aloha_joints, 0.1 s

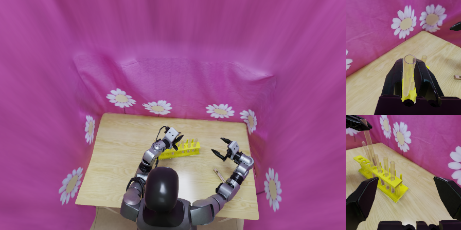R joints -48 -43 -30 47 7 3 92, 358 -249 192, 59 78 -19, 80 -61 -2, 82. L joints -65 7 -8 -15 -18 78 -13, 379 -46 234, 67 -66 -34, -71 -71 -1, 14. Camera -97 -26 1172, 54 3 -84, 7 -100 1
[-1.126, 0.127, -0.148, -0.256, -0.320, 1.355, -0.229, 0.17, -0.842, -0.745, -0.532, 0.829, 0.128, 0.046, 1.605, 1.00]

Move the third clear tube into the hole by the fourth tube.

[-1.092, 0.128, -0.159, -0.312, -0.318, 1.356, -0.217, 0.00, -0.842, -0.745, -0.532, 0.829, 0.128, 0.046, 1.605, 1.00]
